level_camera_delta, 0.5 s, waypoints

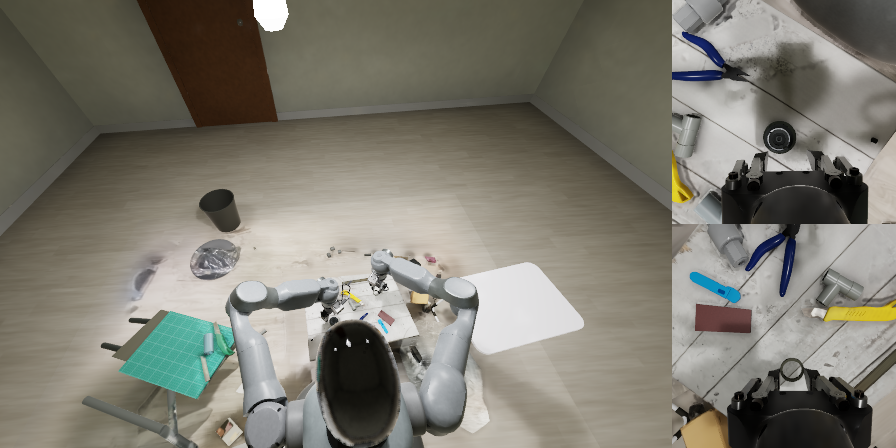R 171 1270 615, 0 100 0, -81 0 58, 28. L -69 1289 489, -1 100 0, -73 -1 -69, 47. Camera 1340, -2 76 65, 100 3 0

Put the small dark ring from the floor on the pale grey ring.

R355499421500496500487 L376477473500501499501
